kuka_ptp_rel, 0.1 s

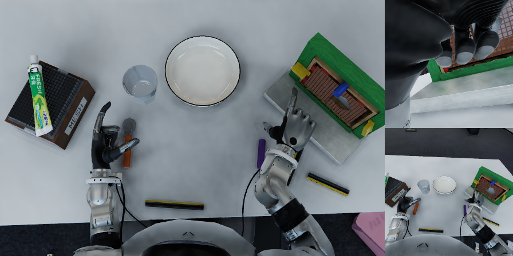R joints -4 -33 35 -12 -27 60 -25, 343 -200 43, 66 20 -72, -69 56 -47, 84, tips -5 -42 139, -7 -148 131, 13 -74 87, 27 -78 83, 40 -81 75. L joints 20 3 5 1 -8 -18 -8, 286 148 91, 59 -76 26, 80 60 -5, 85, tips -15 44 135, -17 151 126, 5 79 82, 19 82 79, 34 82 75. Camera 61 -6 947, 25 1 -97, 4 -100 0

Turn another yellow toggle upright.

R: PTP_REL {A1 -0.49, A2 -0.05, A3 -0.07, A4 0.94, A5 0.12, A6 -0.75, A7 0.02}
